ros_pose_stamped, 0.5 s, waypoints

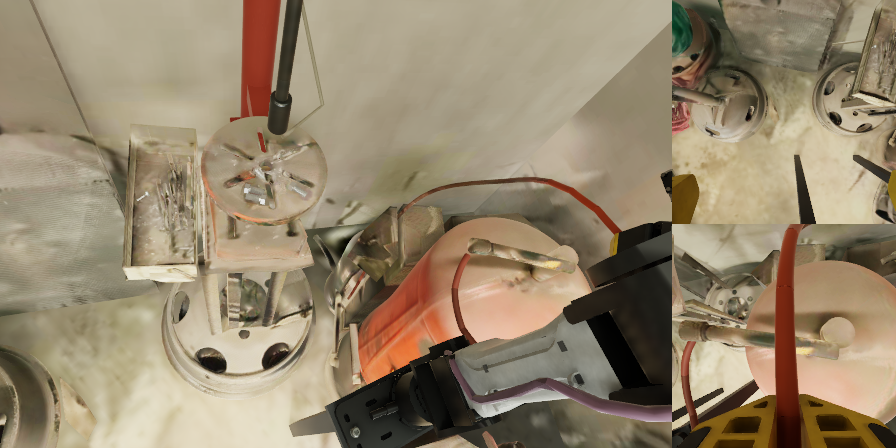R 50 -501 172, 49 -8 -87, -36 -93 -12, 9. L 280 278 316, 47 2 -88, 2 -100 -1, 94. Camera 48 -12 567, 33 -36 -87, -42 -88 21
right_pose: {position: {x: 0.0496, y: -0.5013, z: 0.1716}, orientation: {x: -0.947, y: 0.193, z: -0.257, w: 0.010}}
right_gripper: {position: 0.0085}
left_pose: {position: {x: 0.2801, y: 0.2784, z: 0.3162}, orientation: {x: -0.970, y: -0.009, z: -0.241, w: 0.006}}
left_gripper: {position: 0.0944}

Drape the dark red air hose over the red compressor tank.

right_pose: {position: {x: 0.0466, y: -0.4944, z: 0.1681}, orientation: {x: -0.948, y: 0.198, z: -0.248, w: 0.026}}
right_gripper: {position: 0.0000}
left_pose: {position: {x: 0.2800, y: 0.2783, z: 0.3162}, orientation: {x: -0.970, y: -0.009, z: -0.241, w: 0.005}}
